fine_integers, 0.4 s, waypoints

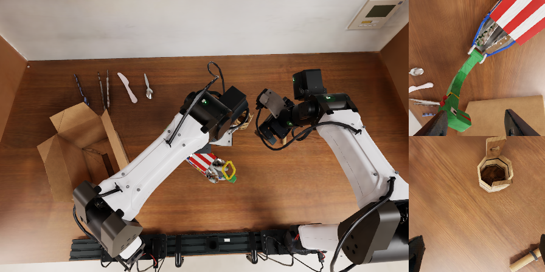R 351 -179 164, 27 32 -91, 74 -67 -1, 93. L 297 60 211, 28 27 -92, -96 5 -28, 45. Camera 67 31 793, 36 -2 -93, -3 -100 0
35119,-17879,16359,-26560,-11679,-5723,9324,29700,5984,21108,-19279,19422,-68,4502

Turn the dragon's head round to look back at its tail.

35121,-17879,16354,-26559,-11687,-5717,9340,31589,7398,21462,-21844,14692,-770,4515
